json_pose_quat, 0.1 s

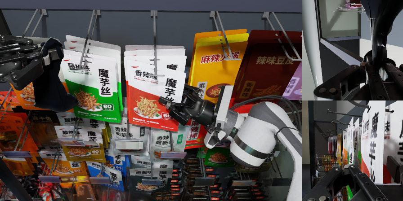R 455 -70 693, 35 90 25, 93 -36 0, 50. L 291 154 987, 46 -88 -9, 89 46 2, 10. Camera -119 -14 1326, 65 -2 -76, -1 -100 2
{"right": {"position": [0.455, -0.070, 0.693], "rotation": [0.447, -0.505, -0.347, -0.652], "gripper": 0.050}, "left": {"position": [0.291, 0.154, 0.987], "rotation": [0.577, 0.390, 0.629, -0.346], "gripper": 0.010}}

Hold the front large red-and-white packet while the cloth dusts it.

{"left": {"position": [0.293, 0.153, 0.985], "rotation": [0.575, 0.386, 0.635, -0.342], "gripper": 0.000}}
